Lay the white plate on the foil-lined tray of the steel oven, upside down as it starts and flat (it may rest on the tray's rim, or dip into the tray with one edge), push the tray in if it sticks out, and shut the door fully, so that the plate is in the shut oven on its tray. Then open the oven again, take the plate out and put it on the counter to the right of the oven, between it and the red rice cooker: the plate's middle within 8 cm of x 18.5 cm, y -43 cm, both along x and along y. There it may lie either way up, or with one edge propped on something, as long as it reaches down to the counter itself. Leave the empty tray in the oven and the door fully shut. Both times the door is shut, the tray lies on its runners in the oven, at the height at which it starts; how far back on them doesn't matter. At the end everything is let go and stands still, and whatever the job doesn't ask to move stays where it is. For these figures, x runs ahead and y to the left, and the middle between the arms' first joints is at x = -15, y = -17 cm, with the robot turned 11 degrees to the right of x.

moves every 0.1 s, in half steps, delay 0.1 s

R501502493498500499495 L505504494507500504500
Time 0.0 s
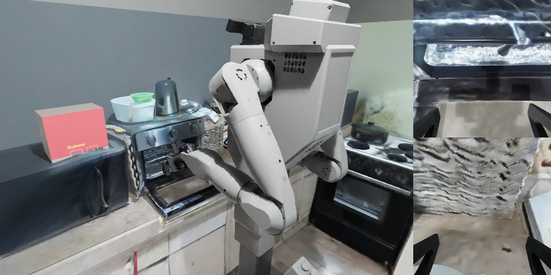C520 R532640616440539570575497566089e632625491 L454640520452565559577498564089e555616407

R495506478496498499495 L513508488512498507500
R502512460493500496488 L531522466524496512500
R506516443491500495491 L543532455534496518500
R508522426488498493486 L557542438549496526500e579404425
R510526417485498493491e530470452 L568552426556494529500e567406433
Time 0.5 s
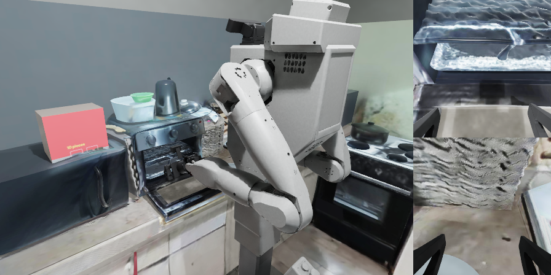C520 R535642608443545568576497565071e634622487 L458641515443542571576495565089e563608400

R513524419486500491486 L573552420565492526500e554420446
R514526418486500491491 L578554411573492522500e539436457
R513526417484500491486 L581558407577492505500e518450457
R514524418484500491491 L580562402578492488500e499460455
R513522419486500491486e531464463 L574564403577494468500e482468450
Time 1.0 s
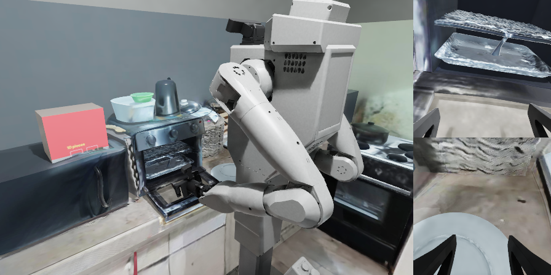C520 R540649589449559563577498564046e640614475 L471650502438500578573465558089e568597391

R512522421486500491491e534464469 L562564411567498457500e472476453
R507526430487498494493 L549558429563500451500e470486464
R507526445490498494500 L542556441562502445500e471496475
R500530466493500496500 L535562459562504439490e473508488
R494534479 L524568468557506436490
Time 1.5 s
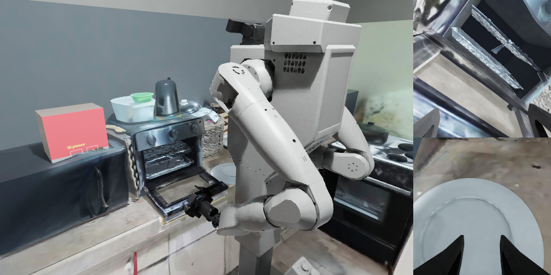C520 R542654578453566559577498564037e644610470 L479661490436489576555425536085e565595386

R488532490e510508519 L513572485555508434488
R487530494e514510527 L505570497550508438494
R485518496 L502556507537508450495
R490512497 L502542510528508464500
R492506494 L502524507519506477500
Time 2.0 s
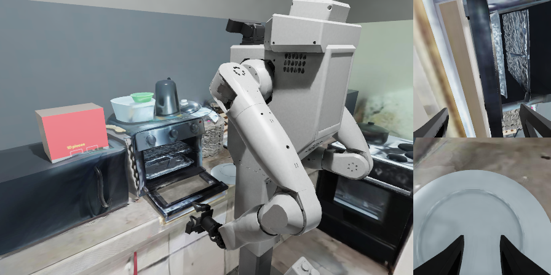C520 R540660577453566558577499564037e645610472 L481676488435492576512401499071e560600387

R492504491 L502516504512502486500
R492502491 L505504504505502494500
R492502491e508500506 L506500505
R492502491e508500506 L506500505
R495502493 L506498505
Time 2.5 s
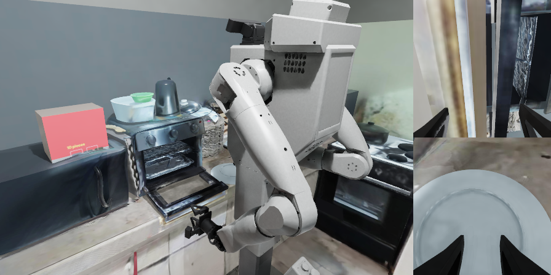C520 R540660578453566558577499564037e645611473 L480678488435492576506400495071e559601388

R497504495 L506498505
R497502495 L507498504
R498502496 L504500501
hold
hold
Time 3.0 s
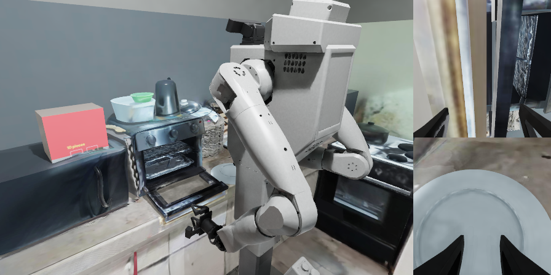C520 R540660578453566558577499564037e645611473 L481678488436492576506400495071e558602388

hold
R494510498 L496496507
R487520497 L490494512
R480536496 L481492523
R476544498 L472486534
R484544497 L475488529
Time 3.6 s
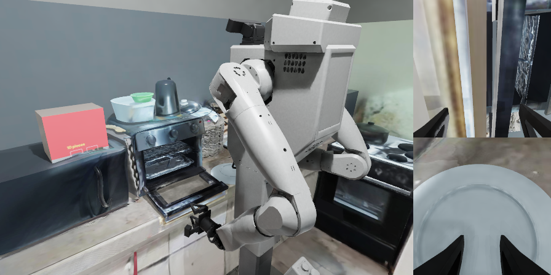C520 R537667576452566557576500565037e644612474 L478677492436493576505400495071e558602389

R495538496e501506511 L480490520
R513528490e518494507 L491496508
R530532480 L496500502
R550526472497498495500
R565524460494498492500 Le486500491
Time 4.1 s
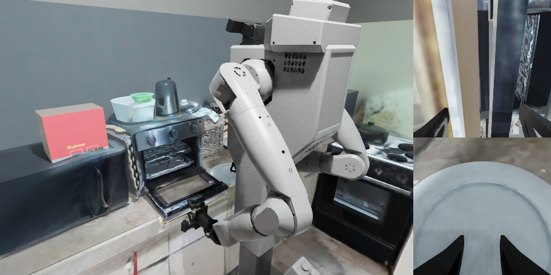C520 R538669574449562560577501564037e647610474 L476675495436492576506400494071e556604390

R559508461492500491500 Le483500489
R547490469494500492500
R540472465505500510500e558450487
R537456463516502527500e574432487
R551462449522502542500
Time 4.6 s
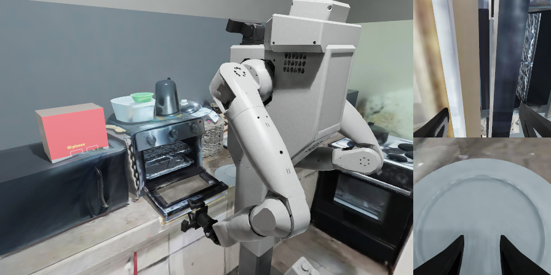C520 R547665568446556563577503564037e657601472 L476675495437492577506400494071e555604389

R559470440523502551500
R563488438511502562500e628436603
R569502440503498571500e634450652 Le484500491
R578506445494498584500e616460658 Le481500489
R590516443487498593500e595470654
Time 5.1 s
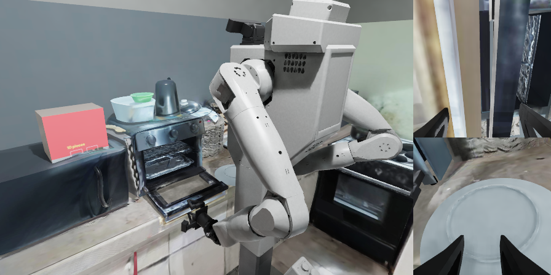C520 R554660556428524566570533564037e676590482 L476676495436492577505400494071e554604388

R603522446481498597500e572484647
R608526450480500598500e542500614
R606528467478502594500e513518574
R602530476477502596500e483532523
R588542488466500597500e465546502 Le482500490
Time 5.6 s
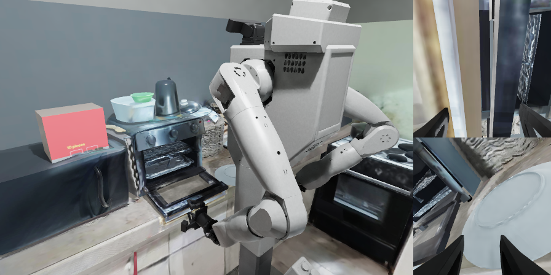C520 R563664548419499559542569559037e683590496 L476676495436492577506400495071e552604387

R579552493455496600500e452560498 Le481500489
R570560504445492603500e444570505
R562564516437490606500e436580517 L497498497
R556556526439492600500e437580525
R547548534445494590500e440574531
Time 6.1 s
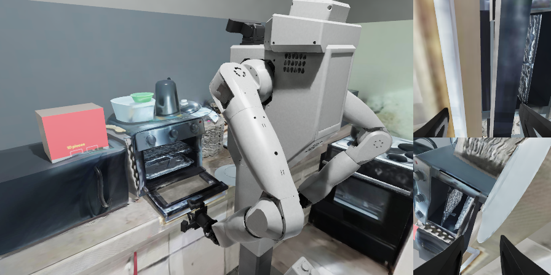C520 R570674544418480554500594535037e677597498 L476676495436492577506400495071e550604386

R534532534464500561500e457554524 Le485500493
R512518526485502527500e476528513 Le485500493
R495502509
R497496497
R498496496
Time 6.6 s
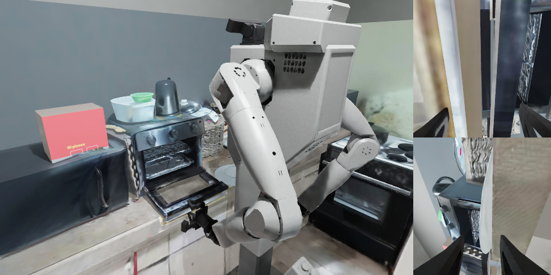C520 R575679549425468558476595520037e671604501 L476676495436492577506400495071e549604385

R497496497
hold
hold
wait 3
R490496502
R481492507
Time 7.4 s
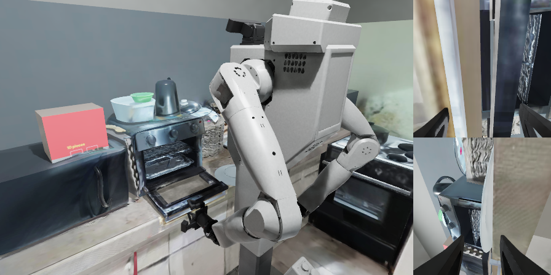C520 R574678548425468558475595520037e671605501 L476676495436492577506400495071e549604385

R465484517
R451480524
R447476531502500501494
R451478537502500501494
R464484530502502501492e495512527
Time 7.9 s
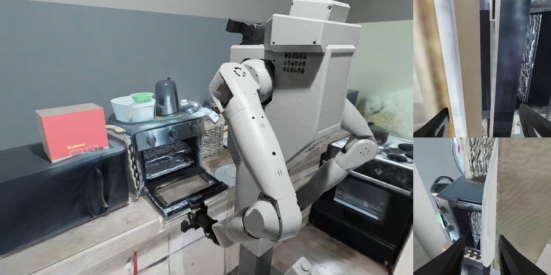C520 R563674554425468558475595520030e670606503 L476676495436492577506400495071e549604385

R475488523503500500495e498508527
R484492513
R495496512
R502500507501502498474
R500500506500502500474
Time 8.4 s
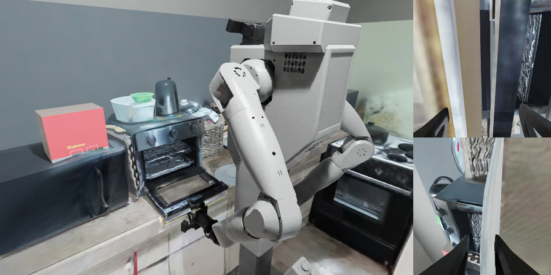C520 R559674554425470559476595518013e669608505 L476676495436492577506400495071e549604385

R502494504502500501488
R502494504503500503488
R502494504503500503488
R503486503
R504476501
R507452501503492503490e535474532
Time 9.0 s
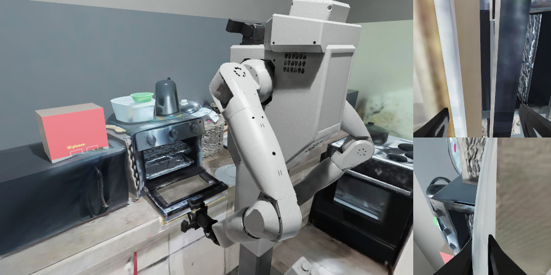C520 R560672555425471559476596517013e672605508 L476676495436492577506400495071e549604385

R509432502503486505490e548464548
R511422509505472504490
R508420515505462504490
R502420513503452503490
R497418510503446503490e550434636
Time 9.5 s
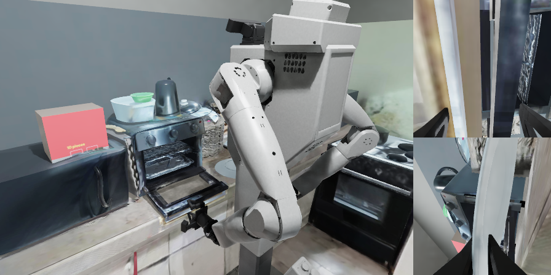C520 R562659556415470542472595512013e681597521 L476676495436492577506400495071e549604385

R468426491502444501490e527452630
R441430477500440503490e507472619
R410436464502440504490e484502594
R399444462504450508490
R394460461499466507490
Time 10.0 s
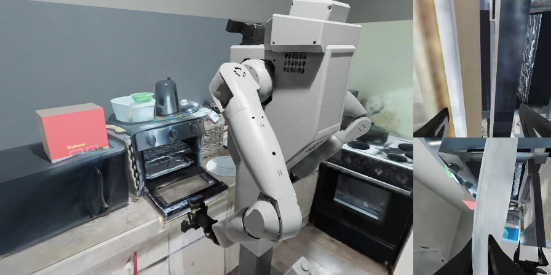C520 R549649549404473499473596498013e683593542 L476676495436492577506400495071e549604385

R393462459499472507490
R394466452501480508490
R395470451499486510490
R393474457498492509490e435572456
R393476459499494507490e431572452
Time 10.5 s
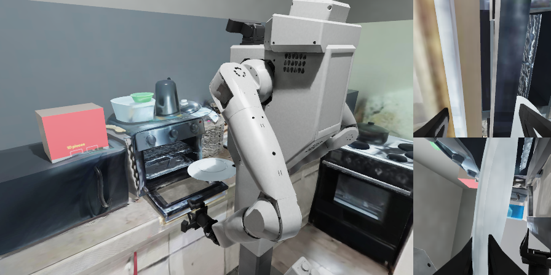C520 R523645535406472482473596492013e668608541 L476676495436492577506400495071e549604385

R389484467496498505490
R385484481496502505490
R393482493496504505490
R403480500496506505490
R443482502498504506490
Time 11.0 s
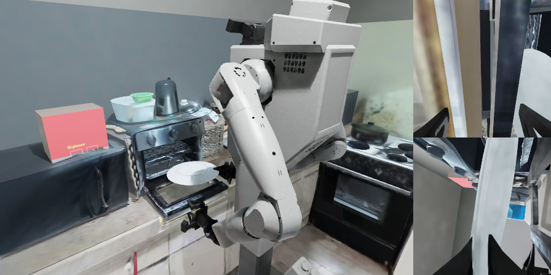C520 R499645530405473483474596491013e655619533 L476676495436492577506400495071e549604385

R477484502498502506490
R497486500e496502489
R500490500
R500492500
R498490499
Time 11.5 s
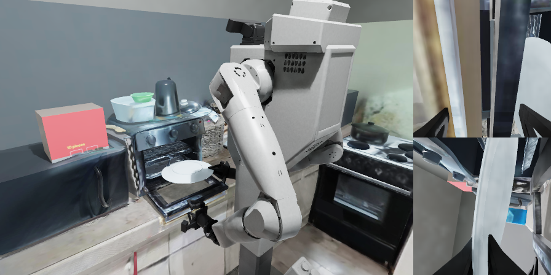C520 R498645530405472484474596491013e651622531 L476676495436492577506400495071e549604385

R497488503
R497492503
R497494503
R499494502
hold
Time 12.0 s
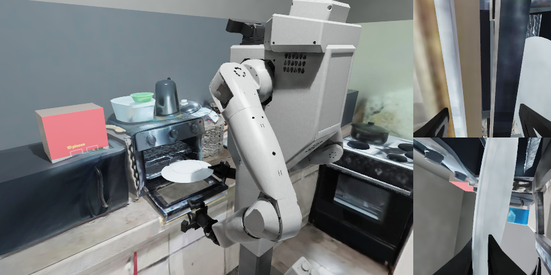C520 R498644530406471484472596490013e650622531 L476676495436492577506400495071e549604385

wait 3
R485500503498504499490
R471502507498506496490
R442504513498512493490
R424506522496516492490
R418510533496524489490
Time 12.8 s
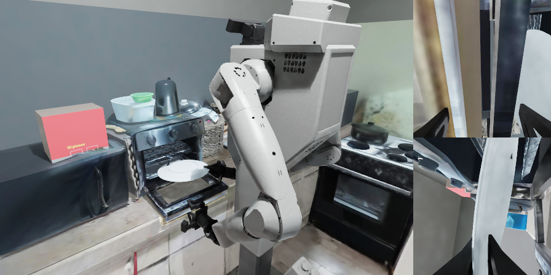C520 R489645532404475491476597490013e645625528 L476676495436492577506400495071e549604385

R451506521498516493490e461518478 Le502502501
R454508521496518492490e461514475
R471512510498510493490e477508502 Le499502502
R486514507500506494490e491504524 Le500502500
R497500503e501500543 Le500502503
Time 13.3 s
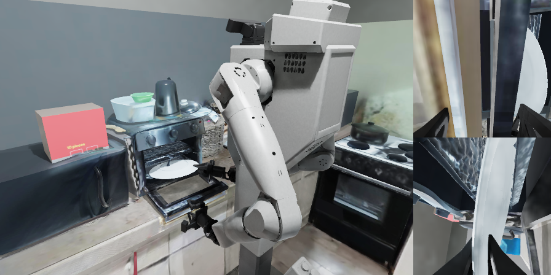C520 R478645538402480506479597491013e636629524 L476676495436492577506400495071e549604385

Re503498547 Le500502503
R476512516503514490490
R476512519505514491490e482506509 Le499502502
R485504508500508497490e488502524 Le499502502
R496502499e497498544 Le499502502
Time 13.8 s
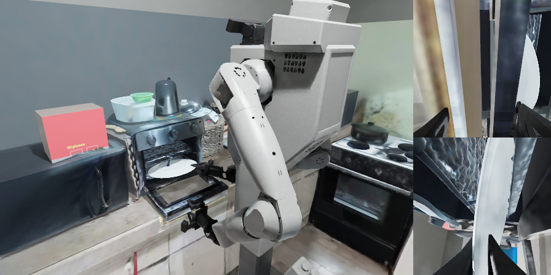C520 R475645540402482511481598492013e634629529 L476676495436492577506400495071e549604385

R476512513502514491490
R477516515503516490490e478506513 Le499502502
R486512507501508493490e485502527 Le499502502
R494506500e495498546 Le499502502
R475514511505514488490
